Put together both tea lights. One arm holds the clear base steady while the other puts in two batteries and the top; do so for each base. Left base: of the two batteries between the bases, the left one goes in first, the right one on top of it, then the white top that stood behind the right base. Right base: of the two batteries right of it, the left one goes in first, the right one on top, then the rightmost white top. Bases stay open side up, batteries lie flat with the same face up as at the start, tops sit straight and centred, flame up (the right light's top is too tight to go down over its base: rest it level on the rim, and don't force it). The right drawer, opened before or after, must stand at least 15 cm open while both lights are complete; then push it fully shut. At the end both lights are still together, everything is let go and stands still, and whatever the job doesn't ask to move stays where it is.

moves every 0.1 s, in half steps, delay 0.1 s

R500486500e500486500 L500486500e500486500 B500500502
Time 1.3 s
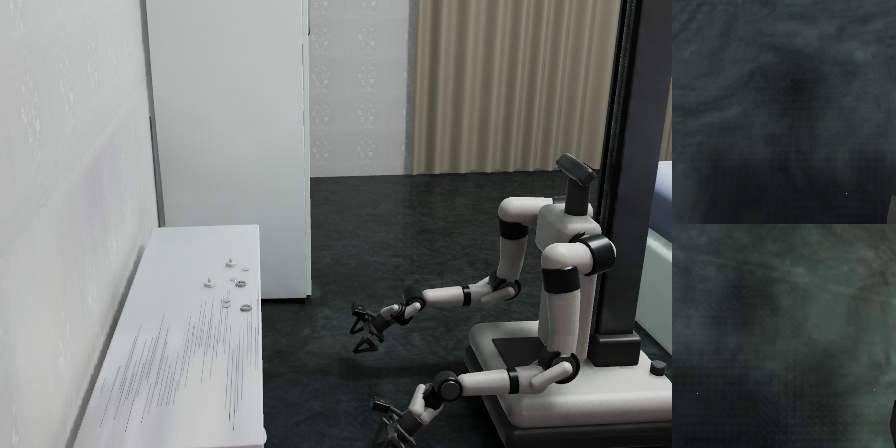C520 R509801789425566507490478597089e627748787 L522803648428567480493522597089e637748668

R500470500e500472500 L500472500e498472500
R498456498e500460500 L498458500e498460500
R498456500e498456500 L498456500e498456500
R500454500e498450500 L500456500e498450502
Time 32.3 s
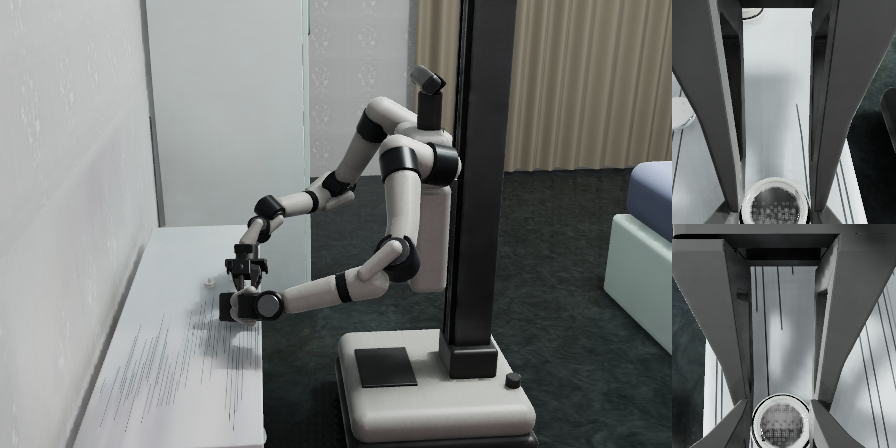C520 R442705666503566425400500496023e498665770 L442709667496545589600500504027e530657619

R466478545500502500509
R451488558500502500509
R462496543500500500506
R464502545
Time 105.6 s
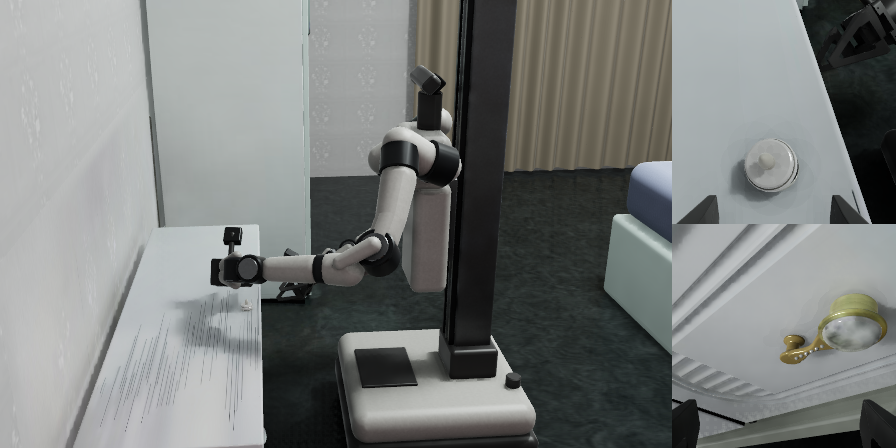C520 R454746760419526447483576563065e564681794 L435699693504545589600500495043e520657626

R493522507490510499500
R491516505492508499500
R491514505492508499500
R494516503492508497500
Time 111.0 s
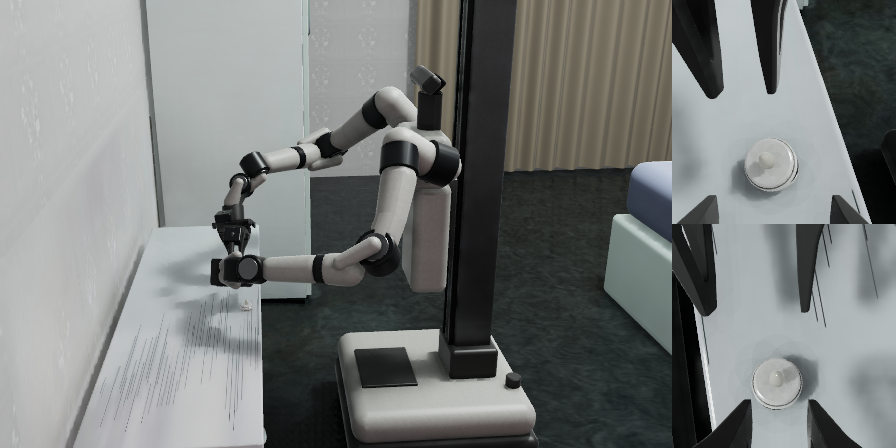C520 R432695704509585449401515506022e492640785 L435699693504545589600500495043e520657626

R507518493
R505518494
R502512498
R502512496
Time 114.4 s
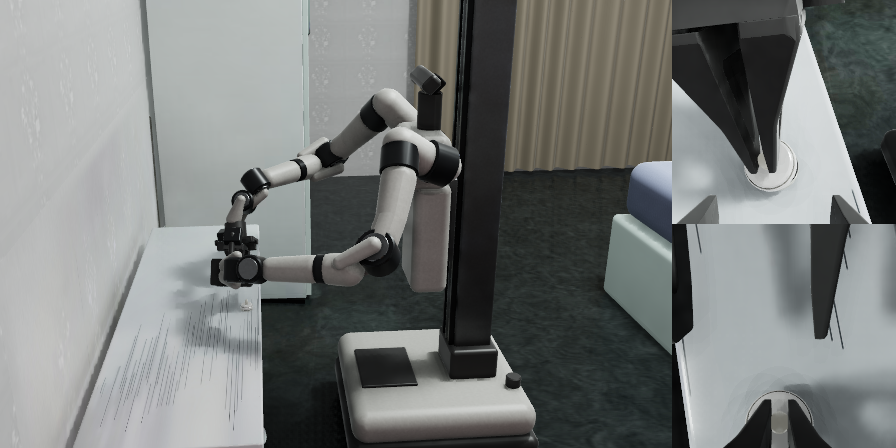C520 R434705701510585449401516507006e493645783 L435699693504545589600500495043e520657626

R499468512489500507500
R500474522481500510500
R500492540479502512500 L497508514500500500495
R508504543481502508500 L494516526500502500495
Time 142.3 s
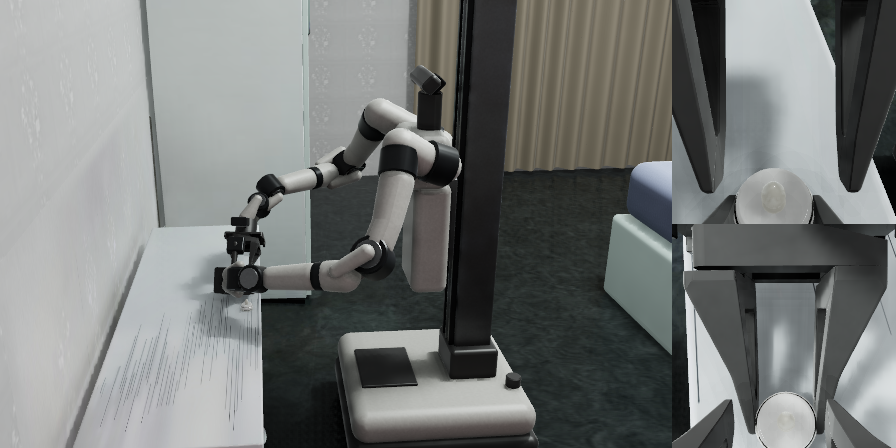C520 R436700703496566425400500505046e507655796 L435709703504545589600500495028e517662633

R525490557485526491509 L500498500500500500521
R539516558481530486500 L500496500500500500514
R543524560481530484500
R536516562481532486500 L500494498
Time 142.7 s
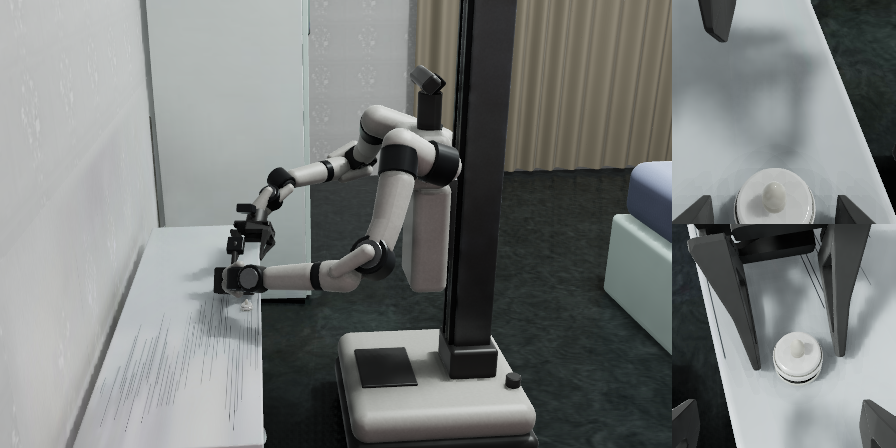C520 R441698716485557419404510525064e518652807 L435709703504545589600500495047e517662632

R537512560479532486500 L499492494
R541514558479532486500 L498480482
R541518560481532486500 L497466472
R543518556481530486500 L495458463
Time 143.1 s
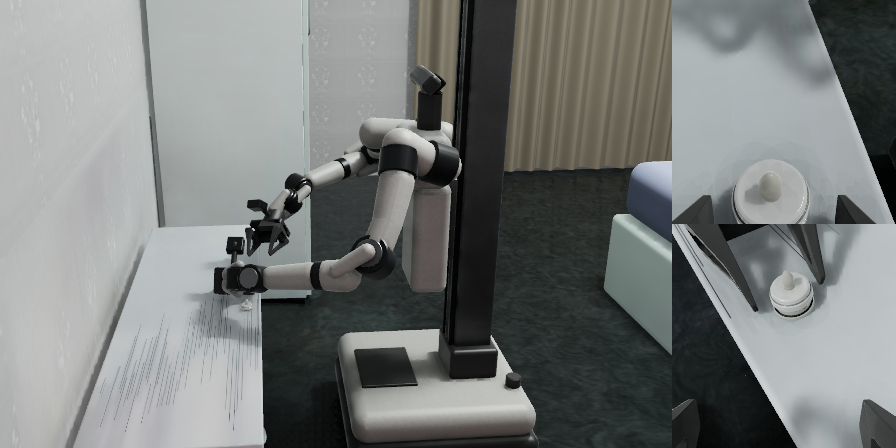C520 R446699726472547416411521541064e528649814 L435708701505545589600499495047e518661631

R541518558481530486500 L495458463
R537524554481530484500 L499464466
R533528551481532484500 L499468470
R528532547481532486500 L500478484
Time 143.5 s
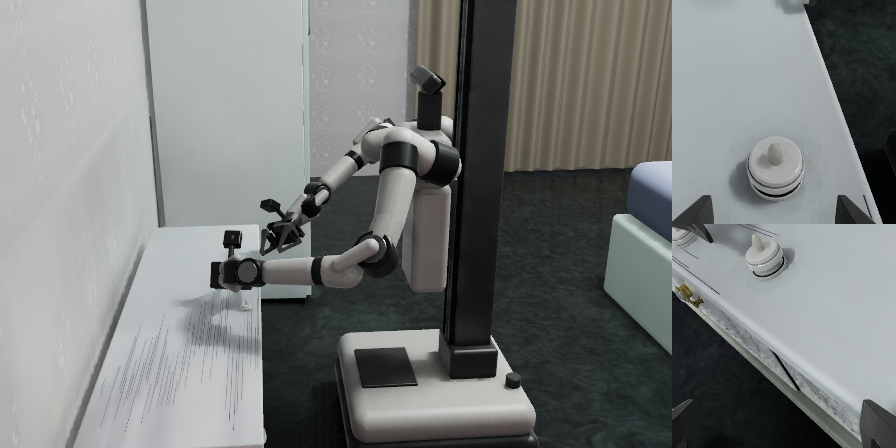C520 R452702737457537418425536555064e533638820 L435702694504545589600500495047e519658627

R528540545481530486500 L498488496
R518552544481530486500 L500492504
R510562545483530486500 L500494504
R505544529485522491500 L500494502
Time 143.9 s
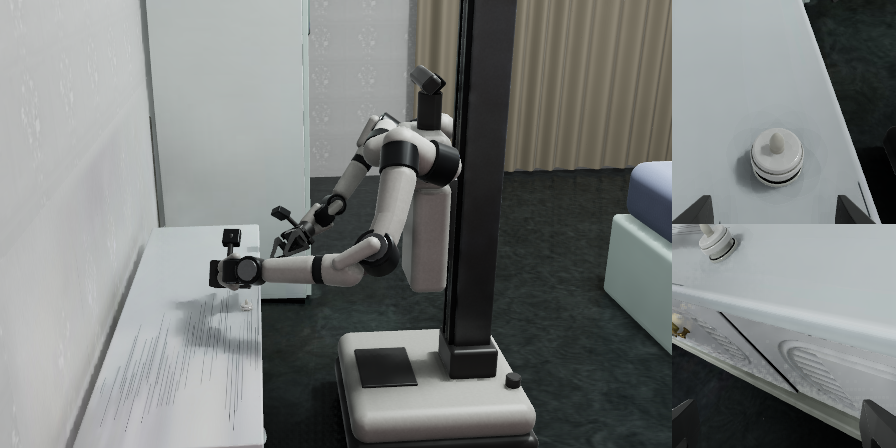C520 R456711746444531424441550564064e535636820 L435700692504546589600500496047e519657626

R502544518485520493500 L500494502
R494552520483522492500 L500494502
R494554518483522492500e524558482 L500494502
R497554516483522492500e518554478 L500496502
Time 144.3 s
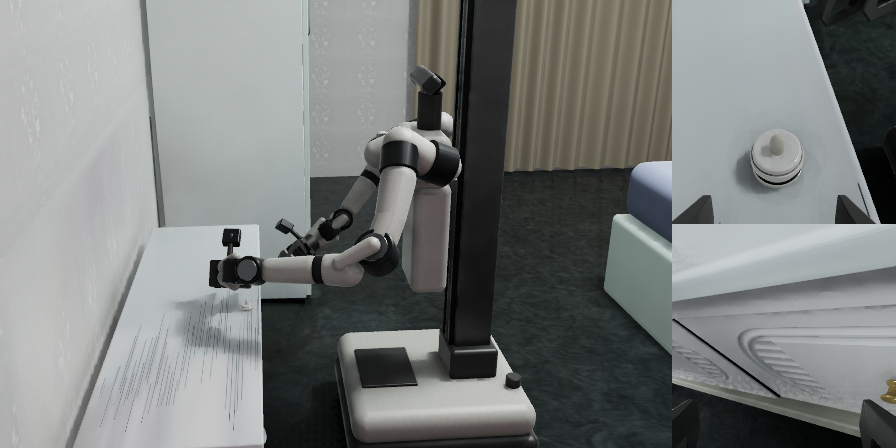C520 R456723751434529430455560567064e541647818 L435700692504546589600500496047e519657626

R484546517482522496500 L500496502
R474534520484520499500
R488548517484522495500
R490556519483524492500
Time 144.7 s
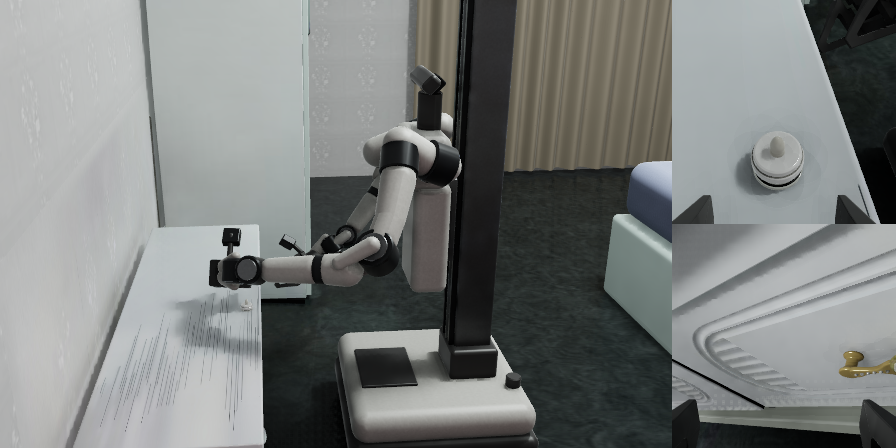C520 R454734755426526438468568566064e545658813 L434700693504545589600500495047e519657626

R494554518483522492500
R493548515485520493500
R489540515486520495500
R489536515486518497500
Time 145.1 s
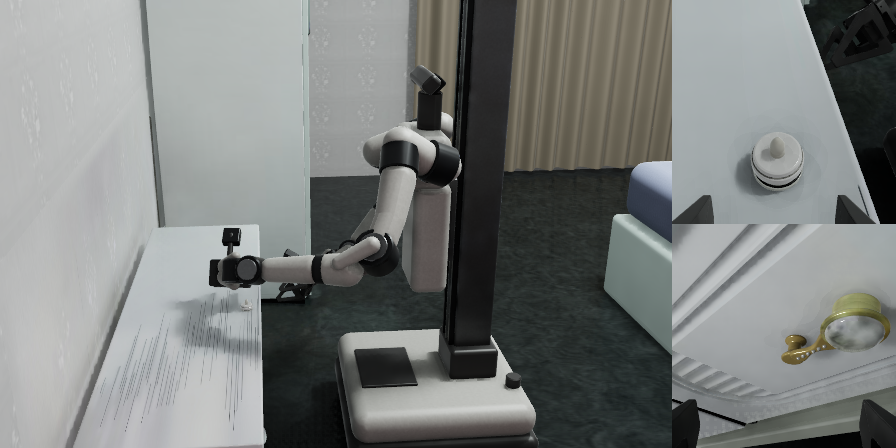C520 R454746759419526447483576563064e548668807 L434700693504545589600500495047e519657626

R491518507490510499500
R491514507492508499500
R489510509494508499500
R489512509494510499500
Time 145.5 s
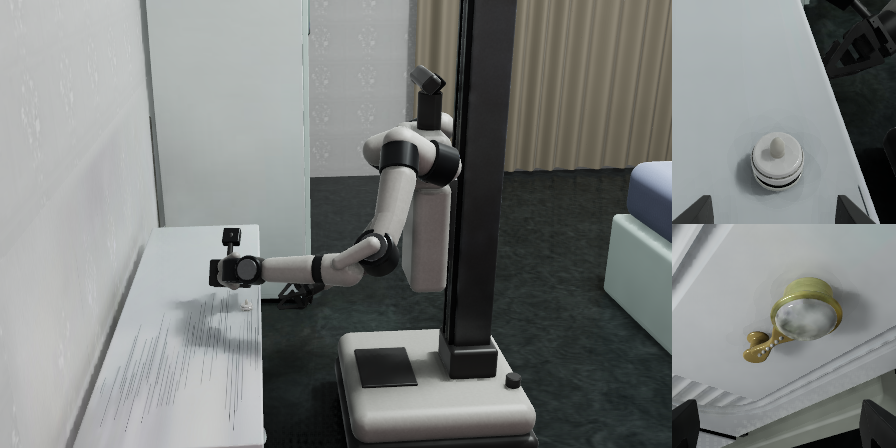C520 R454753761416525452490580560064e549673803 L434700693504545589600500495047e519657626

R489506507494508501500
R489498505496504502500
R486494501
R478492498
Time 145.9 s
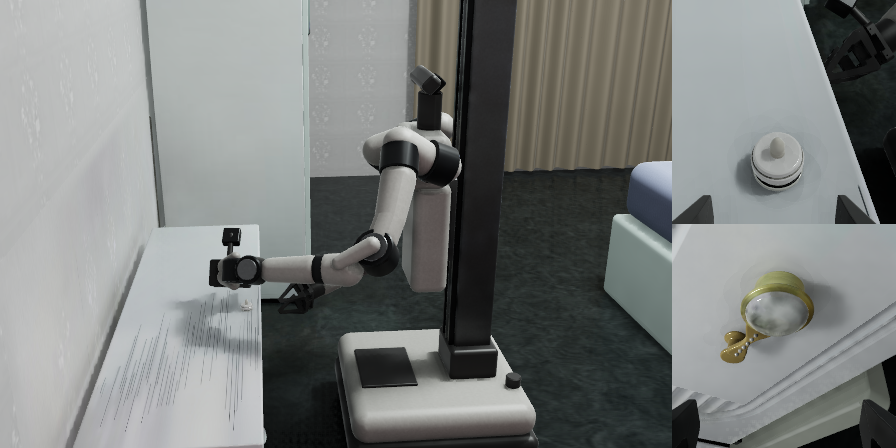C520 R454756762415525454493581558064e549676800 L434700693504545589600500495047e519657626

R476492496
R478494494
R486494497
R490492499
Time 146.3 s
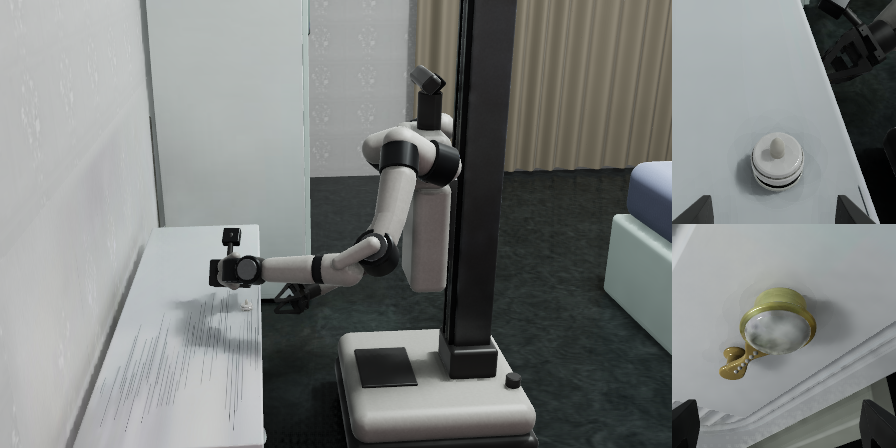C520 R450756761414525455493582557064e548677799 L434700693504545589600500495047e519657626

R494494499
R494494499
R496494500
R496492500
R496494500
R496494500
R498494500
hold
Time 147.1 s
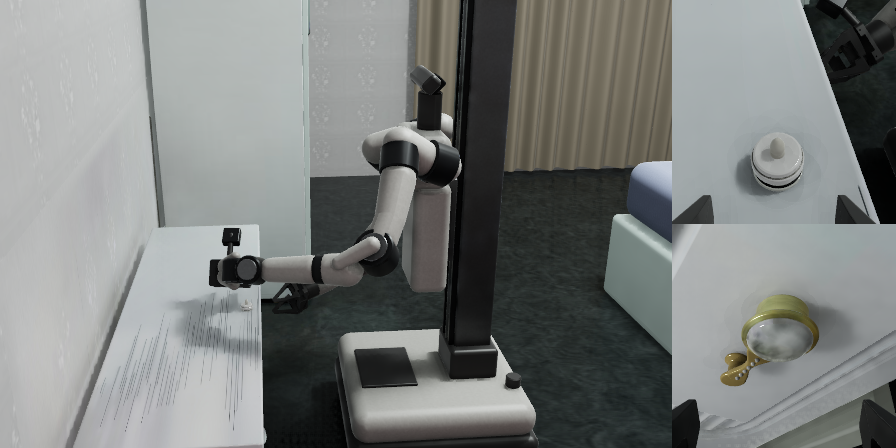C520 R449755761414524455493582557064e547677798 L434700693504545589600500495047e519657626

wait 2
R481502492
R461506484
R465500485
R465498485
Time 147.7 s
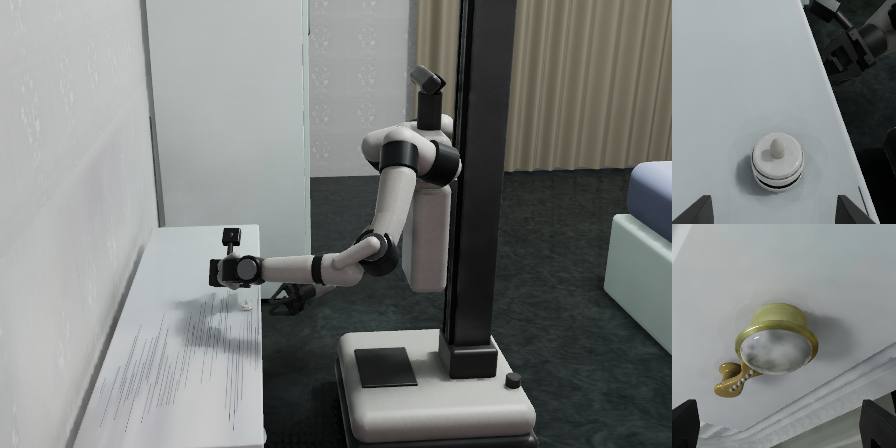C520 R446756760414524455492582557064e545679797 L434700693504545589600500495047e519657626

R471506487
R469506483
R471500485
R479500492
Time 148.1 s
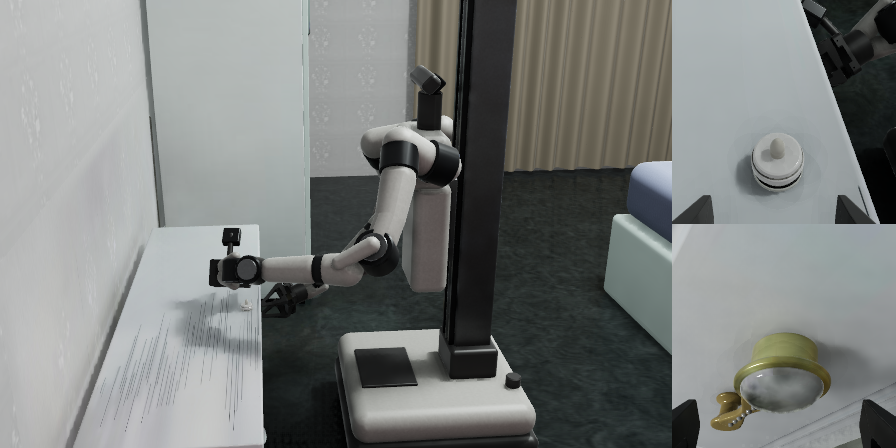C520 R440757757414523454492582557064e541681793 L434700693504545589600500495047e519657626

R487504493
R487504493
R487504491
R485500491
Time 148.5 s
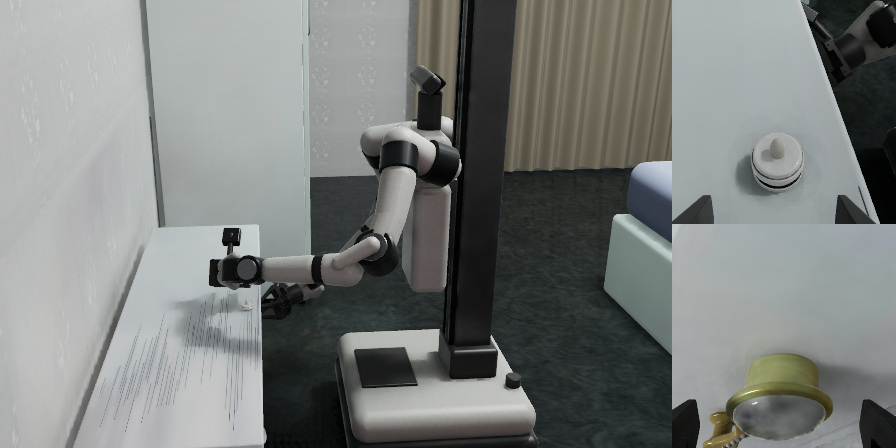C520 R437758756414524455492582557064e539682791 L434700693504545589600500495047e519657626

R485500491
R489500491
R495500493500500500492
R500500496500500500492
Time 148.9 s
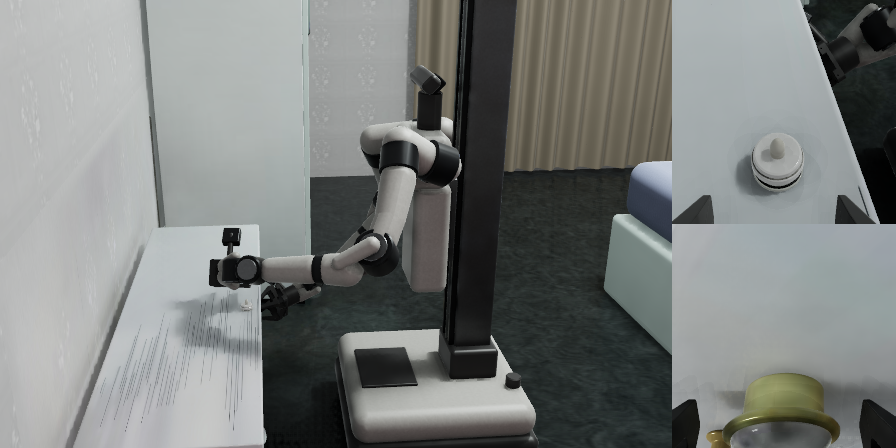C520 R435758755414523455492582557063e537682789 L434700693504545589600500495047e519657626

R502500498500500500485
R502500500500500500485
R502500500500500500485
R500498498500500500493
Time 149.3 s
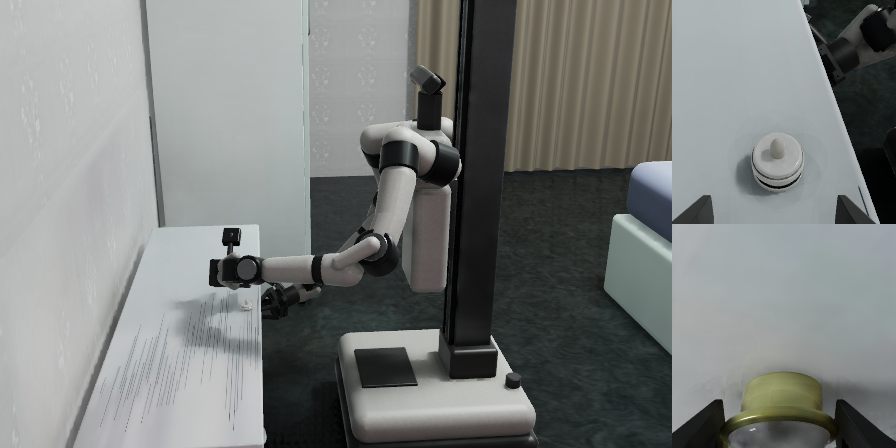C520 R435758755414524455493581558043e537682789 L434700693504545589600500495047e519657626

R500498498500500500494
R500498498500500500494
R500498498500500500494
R500498498500500500504
R500496498
R500498498
hold
R510498499
R522498500
R540500506
R550500507
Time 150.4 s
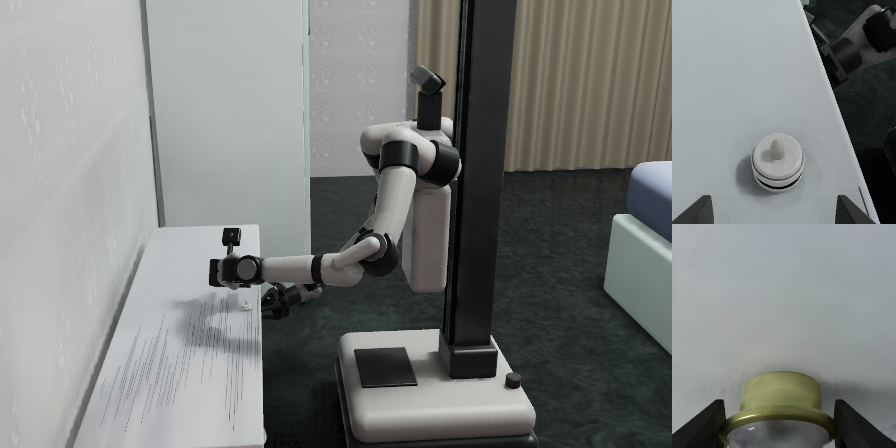C520 R437758755414524456493581558043e538682790 L434700693504545589600500495047e519657626

R562500508
R567500510
R575500511
R579500511
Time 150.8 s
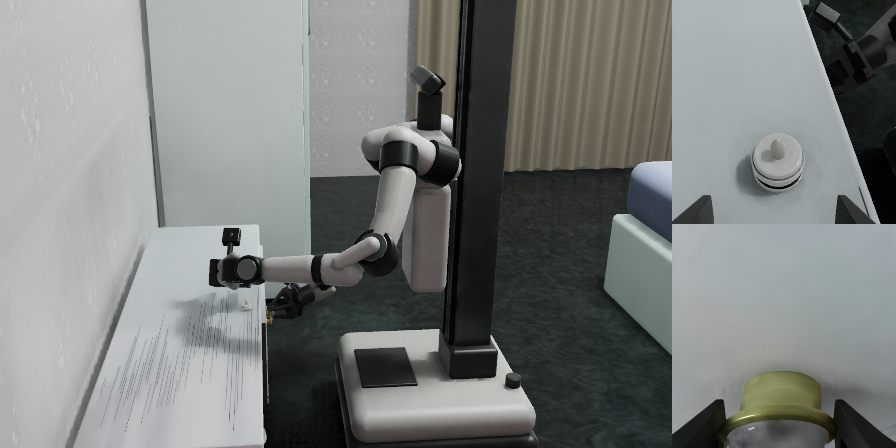C520 R447758757414524456493581558043e546681794 L434700693504545589600500495047e519657626

R558502507
R559502510
R567500512
R561500510
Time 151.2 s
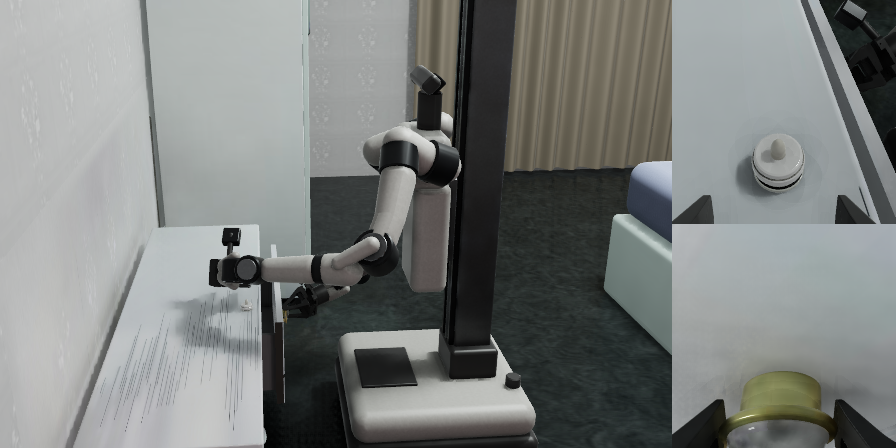C520 R458758758414524456493581558043e552678798 L434700693504545589600500495047e519657626

R554502507e537488510
R547500508e533488507
R552502507
R544502506
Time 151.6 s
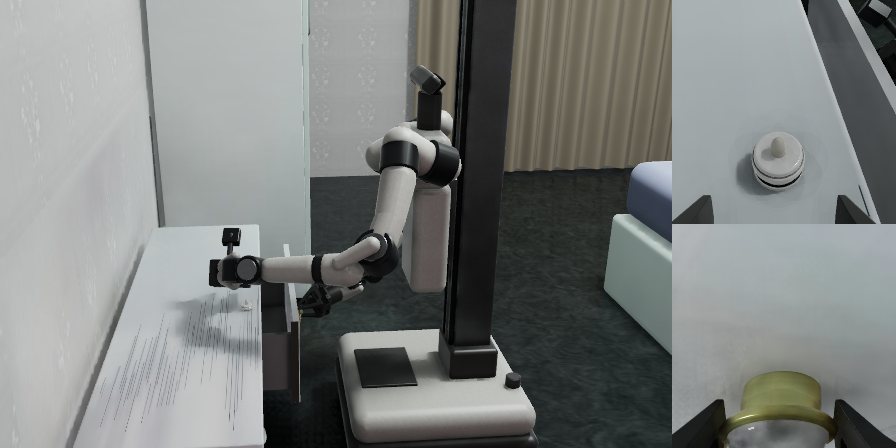C520 R468758759413524456493581558043e558676800 L434700693504545589600500495047e519657626

R535500507
R531500507
R527502507
R520500506
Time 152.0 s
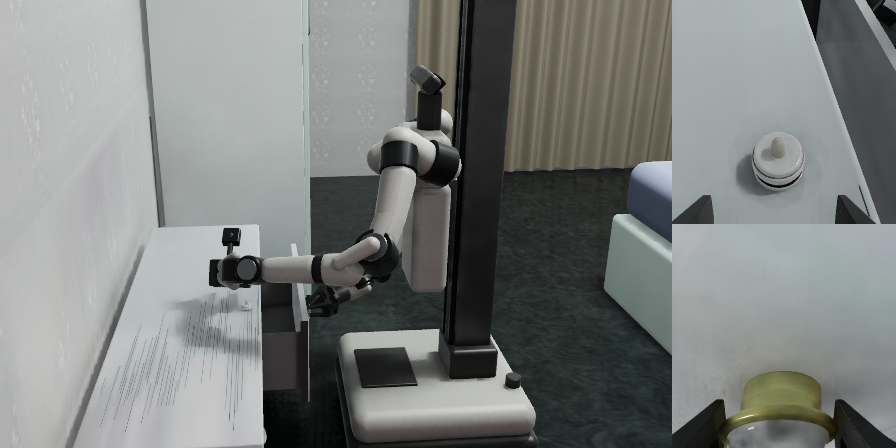C520 R473758760413524456493581558043e561675801 L434700693504545589600500495047e519657626

R520500506
R522500506
R522502504
R522502504
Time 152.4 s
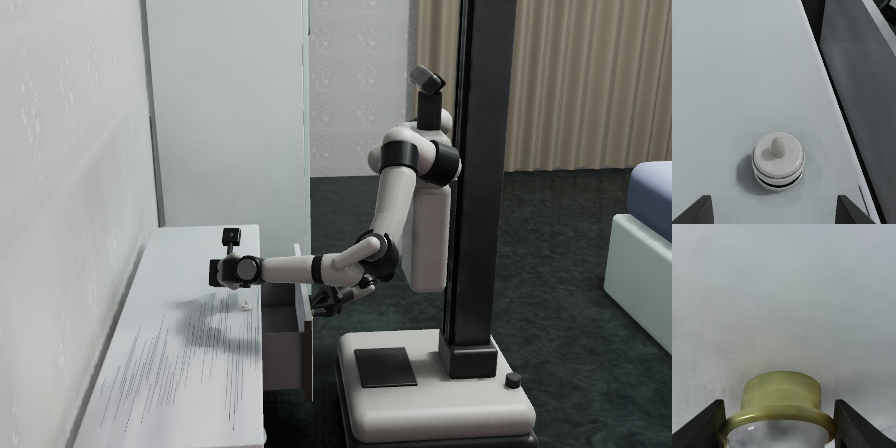C520 R475758760414524456493581558043e562674802 L434700693504545589600500495047e519657626

R516500505e495488510
R512500505e493490509
R508500501
hold
